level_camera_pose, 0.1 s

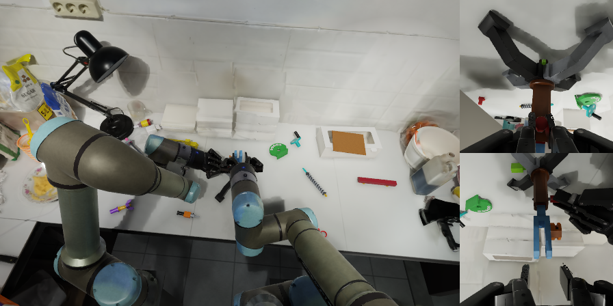R 47 777 508, -3 51 86, -100 0 -4, 39. L 6 928 550, 87 50 0, -4 7 100, 14. Camera 1053, 1 83 56, 100 -2 0
R512694377497551586400500496039 L501732387587550500496507600014

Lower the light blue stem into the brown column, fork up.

L502732388587550500496507600000
